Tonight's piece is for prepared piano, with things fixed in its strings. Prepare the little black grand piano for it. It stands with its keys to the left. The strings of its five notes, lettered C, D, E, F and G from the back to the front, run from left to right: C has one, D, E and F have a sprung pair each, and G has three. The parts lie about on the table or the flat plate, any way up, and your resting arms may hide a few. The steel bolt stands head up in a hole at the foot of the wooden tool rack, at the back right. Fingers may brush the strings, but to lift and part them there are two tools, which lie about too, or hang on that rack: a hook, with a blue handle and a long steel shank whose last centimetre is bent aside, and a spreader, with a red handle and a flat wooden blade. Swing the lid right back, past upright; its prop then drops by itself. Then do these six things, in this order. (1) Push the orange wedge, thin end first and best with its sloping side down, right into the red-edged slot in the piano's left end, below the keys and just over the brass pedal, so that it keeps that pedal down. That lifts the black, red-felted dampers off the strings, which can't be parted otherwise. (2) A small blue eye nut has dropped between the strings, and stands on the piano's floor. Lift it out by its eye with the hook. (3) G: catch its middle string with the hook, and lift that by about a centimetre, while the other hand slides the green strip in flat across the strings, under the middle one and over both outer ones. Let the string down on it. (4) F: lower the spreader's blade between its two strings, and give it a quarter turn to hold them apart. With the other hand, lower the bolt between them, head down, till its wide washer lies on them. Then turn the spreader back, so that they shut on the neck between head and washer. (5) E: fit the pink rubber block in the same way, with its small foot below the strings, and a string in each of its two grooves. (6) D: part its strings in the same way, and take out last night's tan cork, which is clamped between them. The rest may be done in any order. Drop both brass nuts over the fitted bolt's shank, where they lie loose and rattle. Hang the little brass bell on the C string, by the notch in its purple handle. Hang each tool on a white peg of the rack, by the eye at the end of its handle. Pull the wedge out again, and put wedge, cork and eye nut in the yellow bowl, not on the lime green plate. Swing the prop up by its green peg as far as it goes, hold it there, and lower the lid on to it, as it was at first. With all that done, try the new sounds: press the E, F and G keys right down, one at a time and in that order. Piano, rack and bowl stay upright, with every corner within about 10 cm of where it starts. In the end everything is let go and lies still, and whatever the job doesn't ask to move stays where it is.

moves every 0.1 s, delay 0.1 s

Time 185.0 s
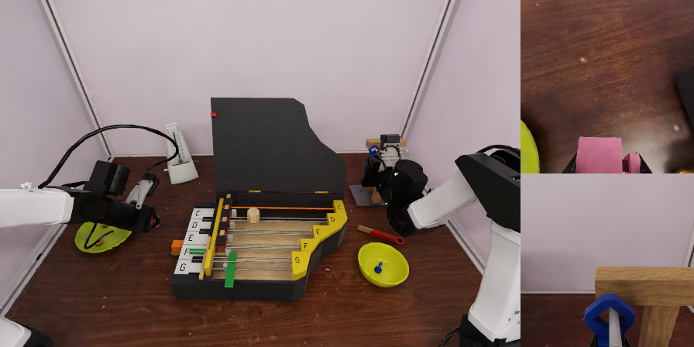C538 R582615415497499600600499503014 L427639373522583551596492472038

R502501500 L489511454465492507490
R502501500 L489513452464493506490
L488514449464493507490
L488511449464493507490
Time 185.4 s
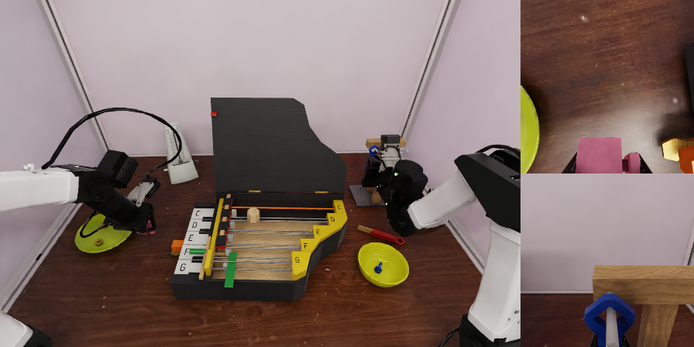C538 R582615416497499600600499503014 L426640367515594529598490480038

L489507449464492507490
L489505449464492507490
L489503448464492506490
L489502447463492506490
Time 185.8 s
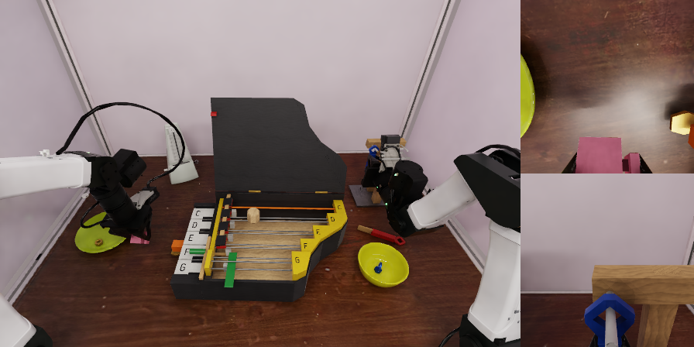C538 R582615416497498600600499503014 L424642360508599505599492488038

L490500446463492505490
L490498446463491505490
L490495446463491506490
L491492445463491506490
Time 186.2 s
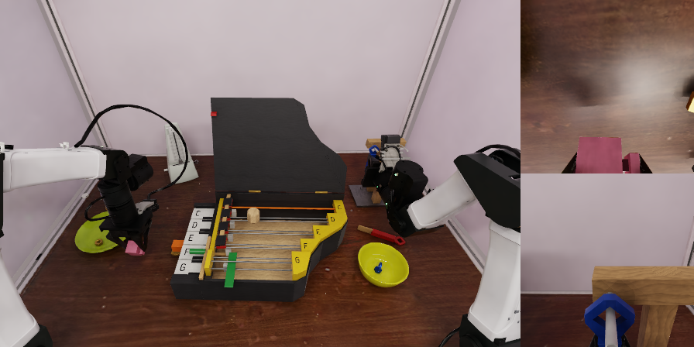C538 R582615416497498600600499503014 L423643352505598481600494495038

L491496452468491505490
L492500457473492504490
L493501463478493503490
L493501468481494502490
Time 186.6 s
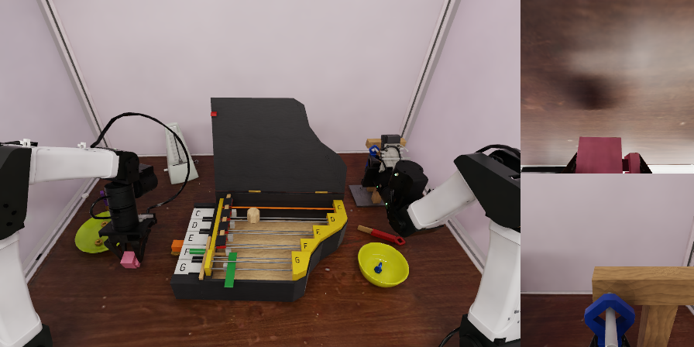C538 R582615416497498600600499503014 L423646346502593464600497499038

L493499470483494502490
L493499471484495502490
L493500472485495502490
L493502473486495502490
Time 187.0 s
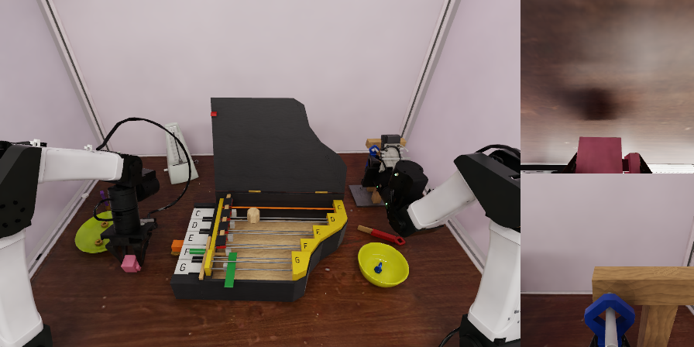C538 R582615416497498600600499503014 L423648345502592460600498500038

L493503473486495501490
L493501474487495501490
L494499475488495501490
L494497476488495501490
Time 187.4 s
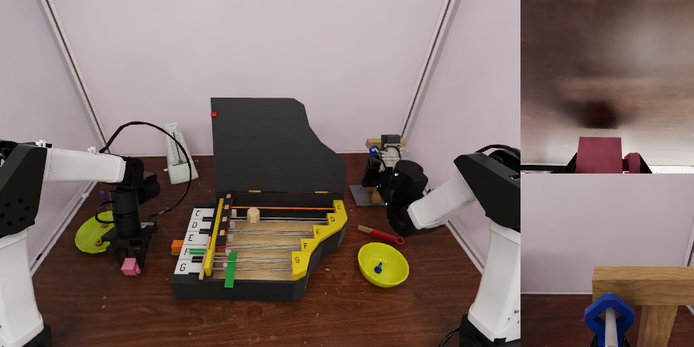C538 R582615416497498600600499503014 L423649345502591459600498500038

L494496476488495501490
L493496475488495501490
L493496476488495501490
L493496476488495501490
L494496476488495501490
L494496476488496501490
L494496475488496501490
L494496476488496501490
L494496476488496501490
L494496476488496501490
L494495476489496501490
L494495476489496501490
L494495477489496501490
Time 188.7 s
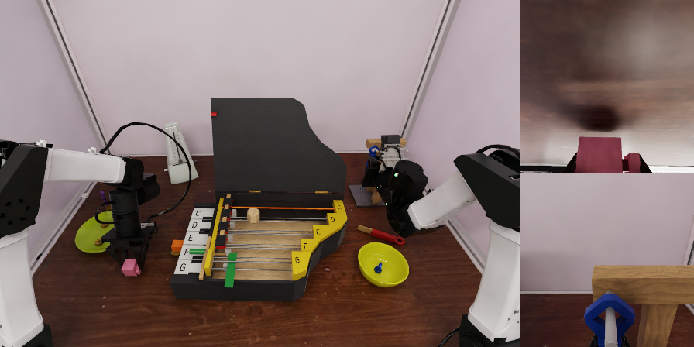C538 R582615415497498600600499503014 L422650344502591458600498501038

L494494479490496501490
L494494480490496501490
L494494480490496502490
L495494479490497502490
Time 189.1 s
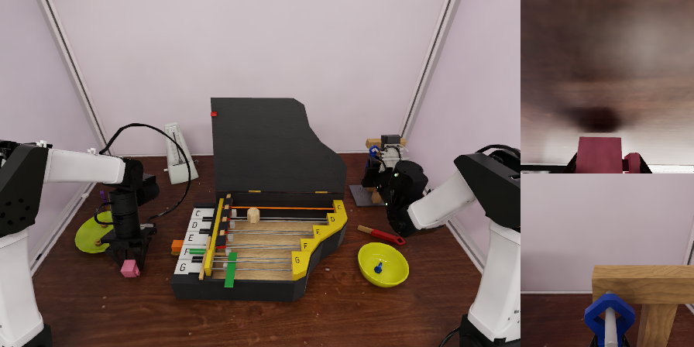C538 R582615415497498600600499503014 L422650344503591458600497501038

L495494480490497502490
L495494480490497501490
L495494480490497501490
L495494480490497502490
L495494480490497502490
L495494480490497502490
L500500500500500500490
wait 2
L499499497
L499499497
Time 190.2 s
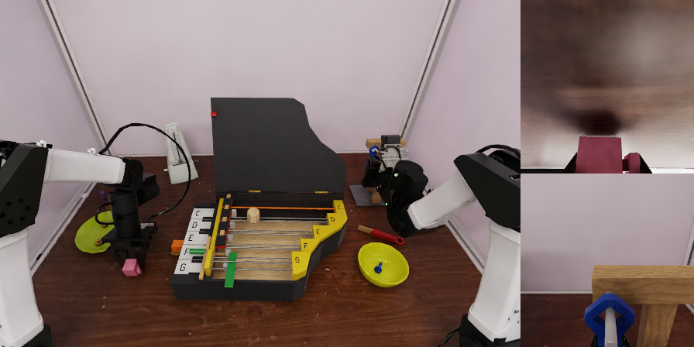C538 R582615415497498600600499503014 L423650345504591459600497502038

L500499498499500500490
L500500500
hold
hold
L499498498
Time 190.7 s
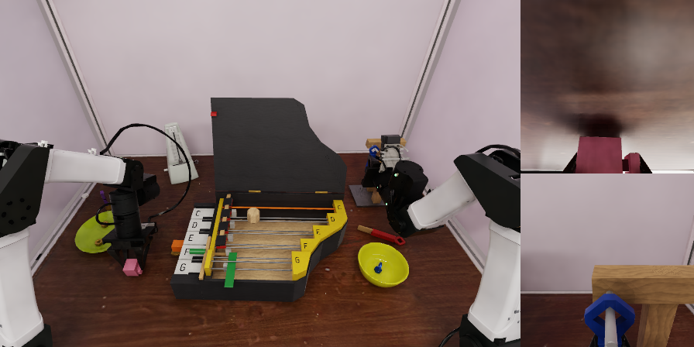C538 R582615415497498600600499503014 L423651345504591460600497502038

L500497498
L499497498
L499497498
L500497498
L499497498
L499497498
L499497498
L500497498
L500497498
L499497498
L499497498
L499497498
L500497498
L500497498
L500497498
L500497498
L499497498
L500497498
L500497498
L500498499
L500498499
L500498498
L499498498
L499498498
L499498498
L499498498
L499498498
L499498498
L500498499
hold
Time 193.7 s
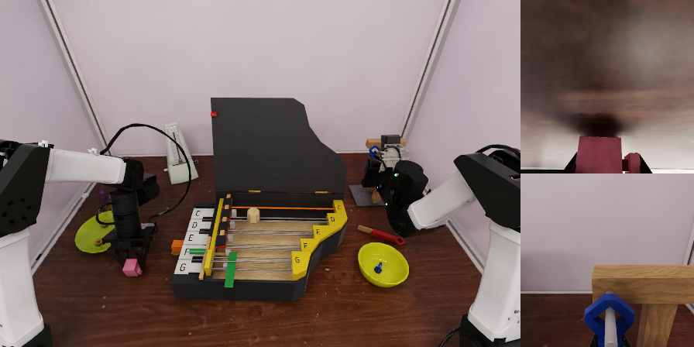C538 R582615415497498600600499503014 L423650345503591459600497502038

hold
hold
hold
R500500500500500500523 L500502500
R500500500500500500523 L500505500498499501490
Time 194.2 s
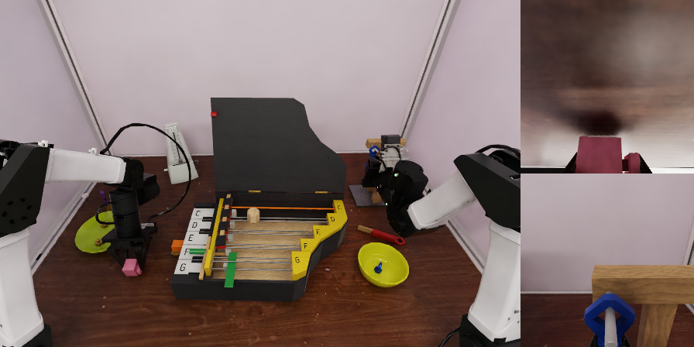C538 R582615415497498600600499503014 L423650345503591459600497502038

R500500500500500500522 L499507500496499502490
L499509500495499502490
R499500494 L499507499496499502490
R497500488 L499503498
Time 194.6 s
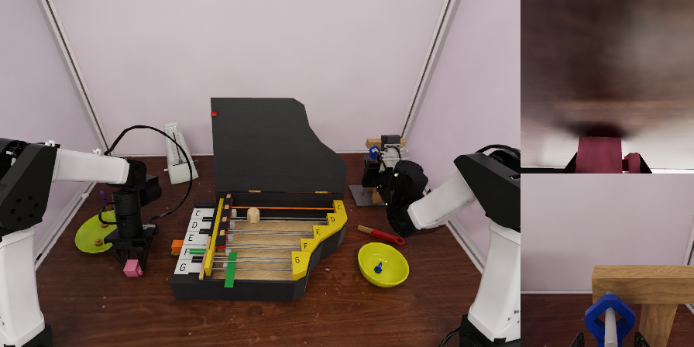C538 R582616415497499600600498503036 L423652345502589455600498502038

R497500475 L499502499
R497494465 L499502499
R505494463500500501513 L498502499499499501528
R510498466497500501513 L499502499499499501528
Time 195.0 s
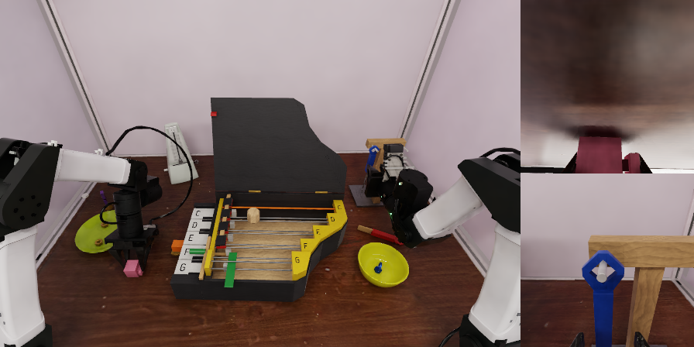C538 R584619405497503600600498503044 L423652345502589455600498502051

R516510472491501501527 L499502499499499501527
R521524476484501501519 L499502499
R523536485480500501516 L498495502
R521543491479499501500 L497488505
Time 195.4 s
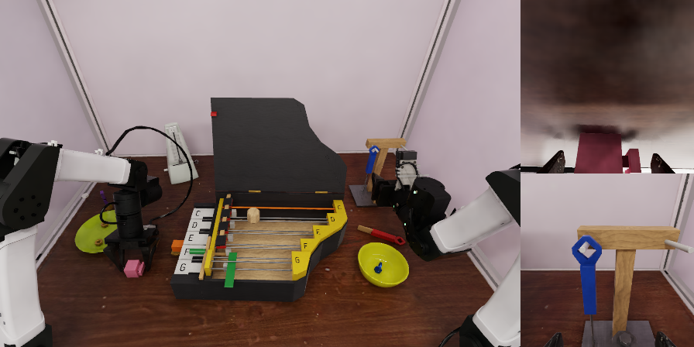C538 R592621398500512599600497500068 L423651345502589455600498502065

R511539500483498502500 L498474511
R502533506488498502500 L498464514500500500500
R496524508492497502500 L497469509
R495516508495498502500 L502469509503504499500
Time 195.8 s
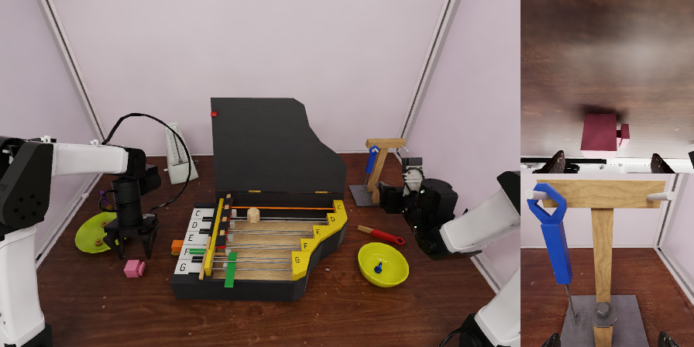C538 R594630398499523597600497501070 L423643351504591458600497503065

R496505507498499502500 L506470509507507497500
R497499506 L507473510509508497500
R498500506 L511471512515510495500
R498500506 L515468510519512493500
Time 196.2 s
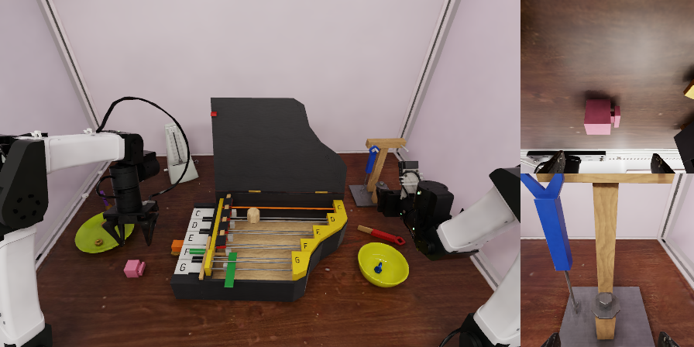C538 R594631398499524597600498502070 L425636355505593463600494500065

R498500506 L520465510524514491500
R497500506 L523465512527515490500
R497500506 L524468514529514489495
R498501505 L523473512528514490495
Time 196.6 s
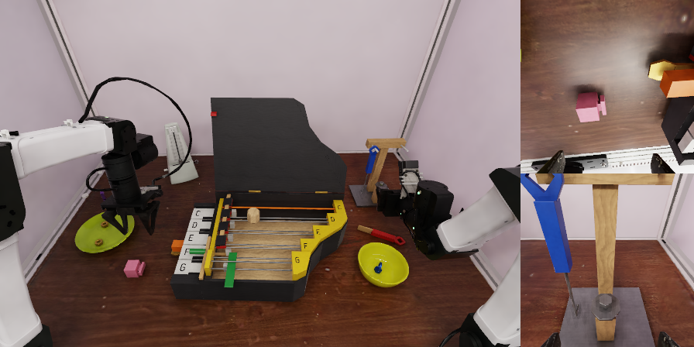C538 R594630399499523597600498502070 L430625356510598483598488487062

R498503504 L523477510528514490495
R498503503 L524477511528515490500
R498503503 L525476512529515490500
R498503503 L526475514530515489500
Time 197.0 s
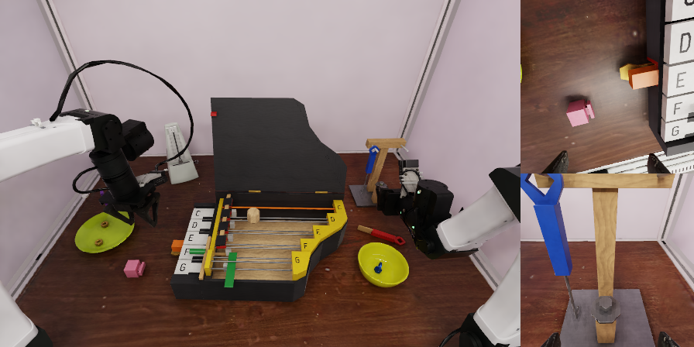C538 R594630399499524597600498502070 L434619356516599500596485475060

R498502504 L526475513531514489500
R498502503 L527474513531514489500
R498503503 L528472513532514489500
R498503503 L529470514532514489500
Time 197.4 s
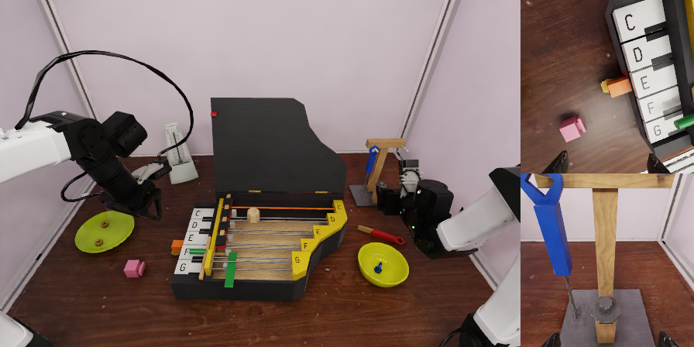C538 R594630399499524597600498502070 L440613355526595519590483461060

R498503503 L528470513532513489495
R498503503 L528469513533513488495
R498503503 L528469512533513488495
R498502503 L529467512534513488500
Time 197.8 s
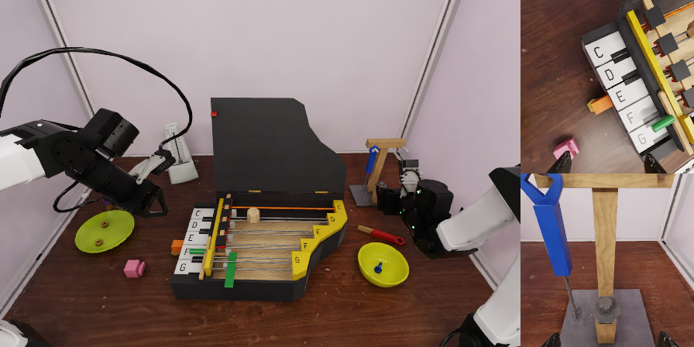C538 R594630399499524597600499502070 L445607354537586535584485447055

R498502502 L530464512534513487500
L530463511535512487500
L530461509535512487500
L530460508535512486500
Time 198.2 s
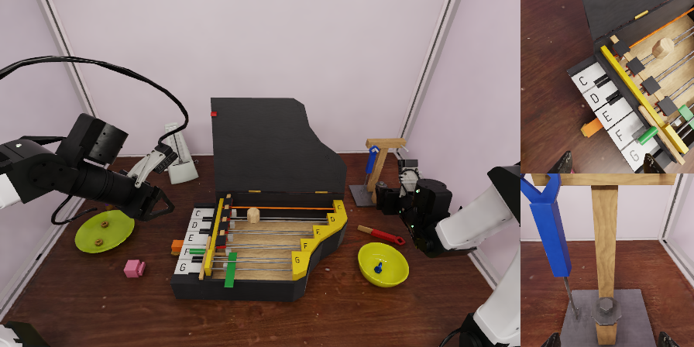C538 R594631400499524597600499502070 L452601353551571549574493434054

L530458507535512486495
L529457506535511485495
L529456503535511485500
L529454500535512484500
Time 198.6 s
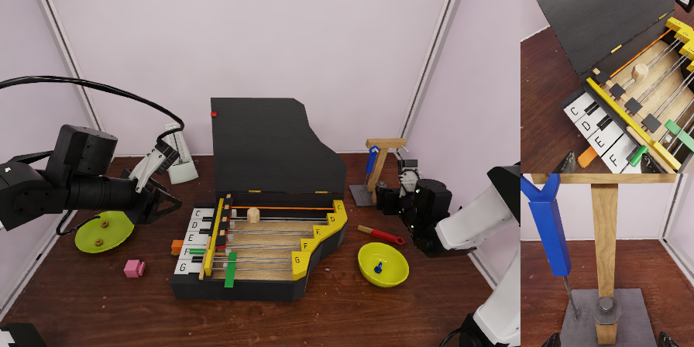C538 R594631400499524597600499502070 L458597352561556556567501426049

L529453498536512484500
L528452496536512483500
L528451494536512483500
L526450492536511482500
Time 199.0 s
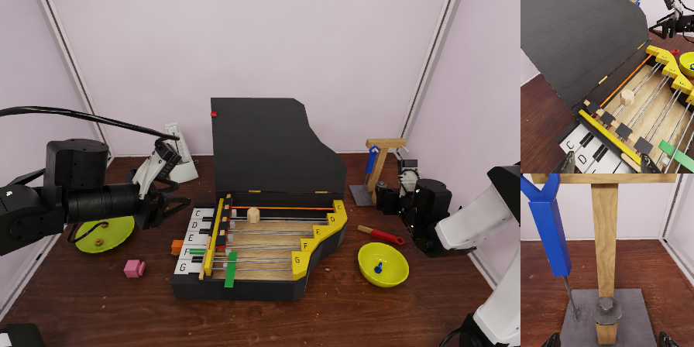C538 R594631400499525597600499502070 L464592351571537559559514420049

L526448488536512482500
L525448485536512481500
L524447482536513481500
L523447479536513480500
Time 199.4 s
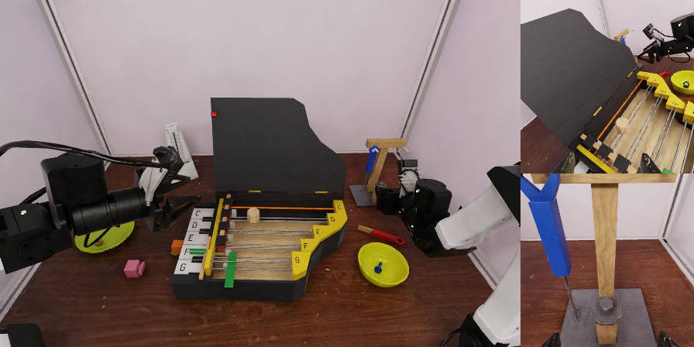C538 R594631400499525597600499502070 L472585348581514556551530419049

L522449476535513480500
L521453473535513481500
L519459468533513482500
L516463466531512483500
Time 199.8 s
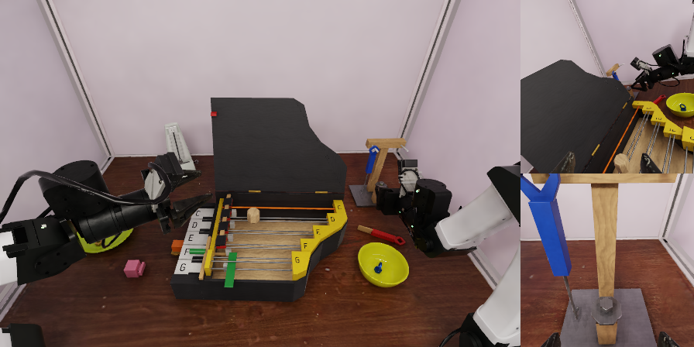C538 R594631400499525597600499502070 L479580344588497548545542421049

L512467466528511484500
L508471469524509485500
L504474473521507487500
L502478475518506488500
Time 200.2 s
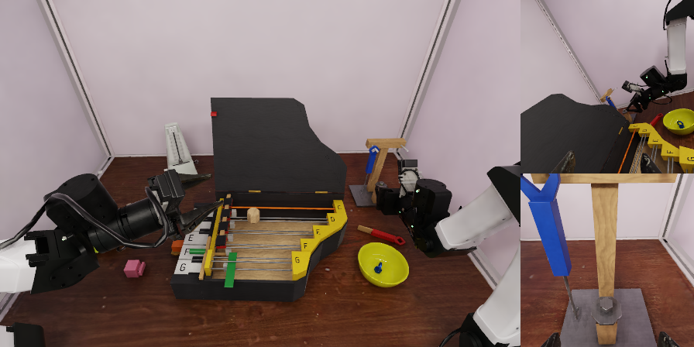C538 R594631400499525597600499502070 L484577337592483536540553425049

L500480479515504489500
L497480484512502490500
L495478489509501490500
L493476493508499490500
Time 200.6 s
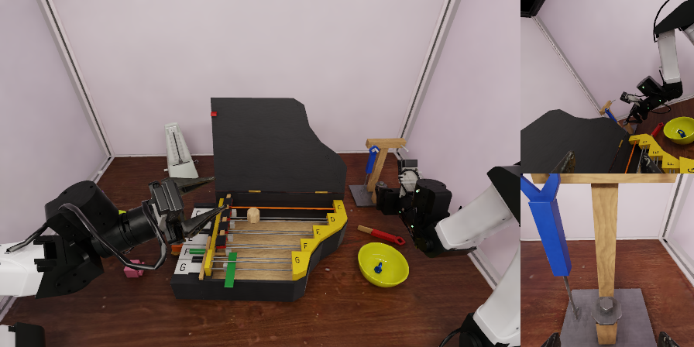C538 R594631400499525597600499502070 L485576334592479533539556427049

L492475495507499490500
L492476495506499490500
L492476494506499490500
L493476494507499491500
L493476494507499491500
L493476494507499491500
L493476494507500491500
L493476494507499490500
L493476494507500491500
L493476494507499490500
L493477494506499491500
L493476494506499491500
L493477494506500491500
L493477494507499491500
L493477494507499491500
L500500500500500500500
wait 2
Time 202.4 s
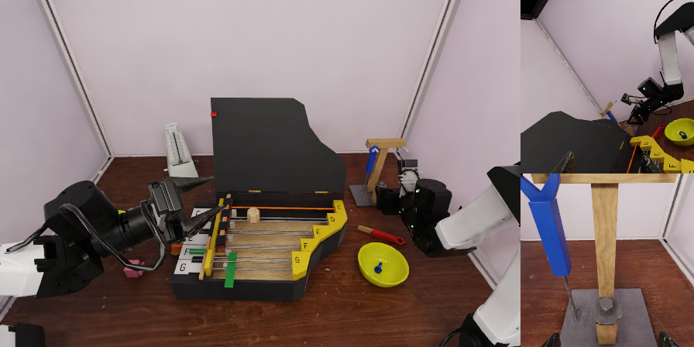C538 R594631400499525597600499502070 L485577335592481534538556427049

L499493498502500497500
L496482496505500493500
L493469493508499488500
L490464492510499486500
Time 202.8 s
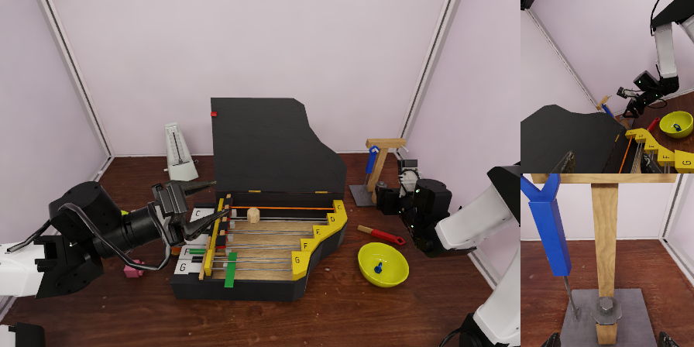C538 R594631400499525597600499502070 L486578335593483534537556426049

L490464492510499486500
L491468493509499488500
L492473493507499489500
L492476494507500490500
